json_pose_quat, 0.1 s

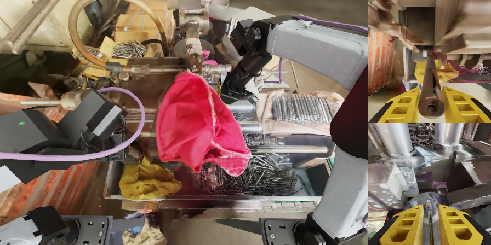R 387 -112 83, -6 38 -92, -100 2 7, 17. L 210 190 105, 38 2 -93, 3 -100 -1, 25. Camera 48 1 539, 48 1 -88, 1 -100 -1
{"right": {"position": [0.387, -0.112, 0.083], "rotation": [0.113, -0.683, 0.704, 0.160], "gripper": 0.017}, "left": {"position": [0.210, 0.190, 0.105], "rotation": [0.006, -0.981, -0.013, -0.191], "gripper": 0.025}}

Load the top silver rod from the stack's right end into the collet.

{"right": {"position": [0.390, -0.139, 0.117], "rotation": [0.128, -0.696, 0.699, 0.107], "gripper": 0.016}, "left": {"position": [0.218, 0.189, 0.106], "rotation": [0.003, -0.983, -0.001, -0.183], "gripper": 0.000}}
